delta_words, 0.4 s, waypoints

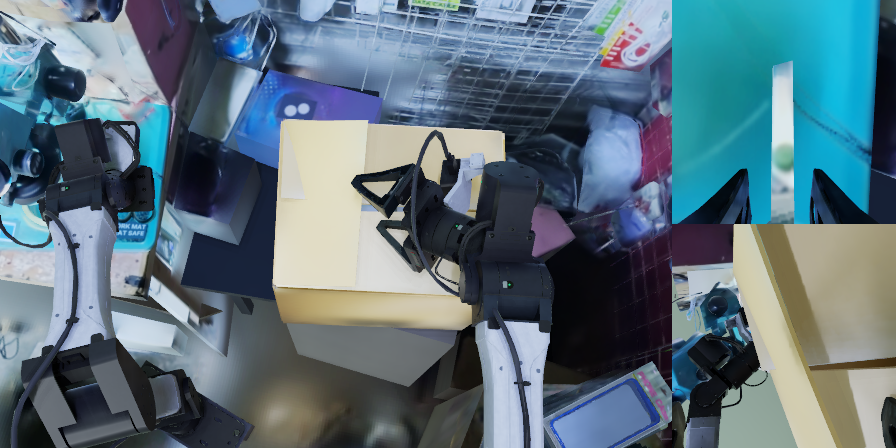R 50 725 294, -75 42 51, 34 91 -24, 98. L -326 904 402, -7 87 48, 100 5 5, 31. Camera 1054, 0 94 35, 100 0 0

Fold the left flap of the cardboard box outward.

R left 14 up 1 near 1 tipaway 0 L right 1 up 22 near 4 tipaway 0 open 1
